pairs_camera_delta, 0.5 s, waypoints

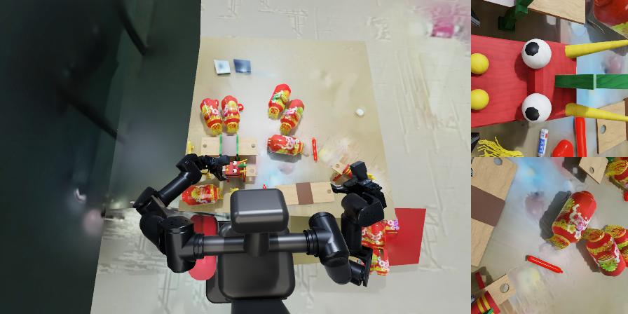R 486 104 1044, -21 -22 95, 91 -40 11, 107. L -45 76 1297, 62 26 74, -1 94 -33, 101. Camera 1326, -1 -32 -95

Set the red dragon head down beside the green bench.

L: position x=+2 y=+1 z=+2 rotation rx=+0.3 ry=-0.4 rz=-0.3 grip=-51
